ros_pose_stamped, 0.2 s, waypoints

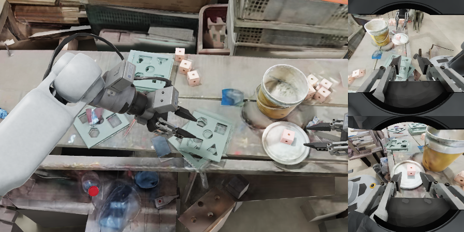R 480 -307 60, 33 78 -54, 92 -40 -1, 50. L 476 10 159, -13 -80 -59, -99 15 0, 45. Camera 107 79 860, 50 -3 -87, -7 -100 0
right_pose: {position: {x: 0.4803, y: -0.3066, z: 0.0603}, orientation: {x: -0.734, y: -0.479, z: -0.401, w: 0.266}}
right_gripper: {position: 0.0499}
left_pose: {position: {x: 0.4760, y: 0.0103, z: 0.1590}, orientation: {x: 0.580, y: -0.677, z: 0.294, w: 0.346}}
left_gripper: {position: 0.0451}

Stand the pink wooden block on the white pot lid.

right_pose: {position: {x: 0.4565, y: -0.3198, z: 0.0976}, orientation: {x: -0.735, y: -0.481, z: -0.399, w: 0.264}}
right_gripper: {position: 0.0574}
left_pose: {position: {x: 0.4759, y: 0.0103, z: 0.1590}, orientation: {x: 0.580, y: -0.677, z: 0.294, w: 0.345}}
left_gripper: {position: 0.0460}
